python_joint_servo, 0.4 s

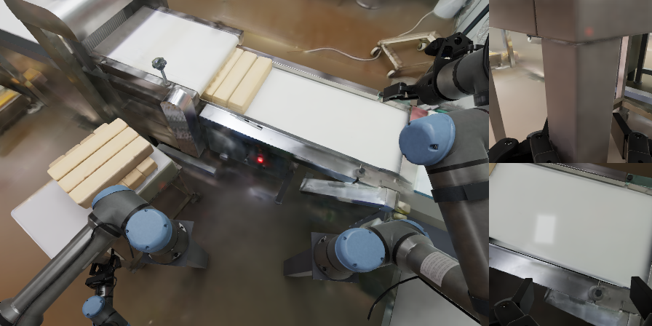R joints -73 -53 -112 -77 82 15, 368 -371 427, 49 0 -87, -1 -100 -1, 88. L joints 60 -180 -98 -66 40 167, -32 714 -366, 92 36 -17, 36 -93 0, 54. Camera -119 29 920, 46 2 -89, 9 -100 2
right.servo_j([-1.273, -0.924, -1.954, -1.338, 1.429, 0.262])
right.gripper.move(0.088)
left.servo_j([1.045, -3.147, -1.706, -1.159, 0.690, 2.921])
left.gripper.move(0.054)

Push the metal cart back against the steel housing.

left.servo_j([1.084, -3.159, -1.755, -1.114, 0.718, 2.927])
left.gripper.move(0.053)
